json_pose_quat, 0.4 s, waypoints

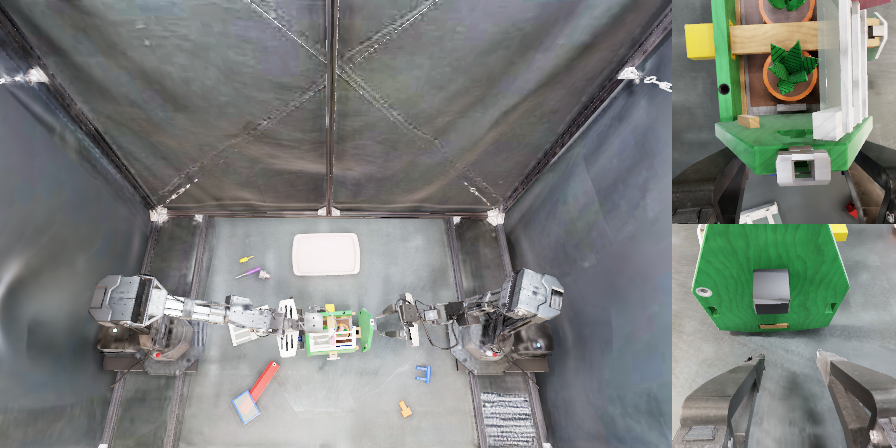R 40 -158 44, -5 86 -51, 100 6 0, 40. L 9 74 73, 4 -41 -91, -100 -8 -1, 61. Camera -208 8 1243, 44 -2 -90, 0 -100 3
{"right": {"position": [0.040, -0.158, 0.044], "rotation": [0.358, -0.596, -0.633, -0.339], "gripper": 0.040}, "left": {"position": [0.009, 0.074, 0.073], "rotation": [0.141, 0.717, -0.664, 0.157], "gripper": 0.061}}

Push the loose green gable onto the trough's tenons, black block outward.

{"right": {"position": [0.030, -0.144, 0.030], "rotation": [0.361, -0.596, -0.632, -0.339], "gripper": 0.041}, "left": {"rotation": [0.146, 0.720, -0.660, 0.157], "gripper": 0.062}}
